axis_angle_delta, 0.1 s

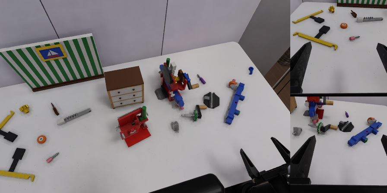R 127 -323 140, 100 4 -8, 5 -100 8, 94. L 130 336 110, 99 3 -11, 4 -100 4, 94. Camera 58 25 663, 51 -13 -85, -26 -97 0

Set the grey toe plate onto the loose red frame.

right position: 1.1 0.1 1.6; rotation: 0.64 0.77 -0.07 10.0
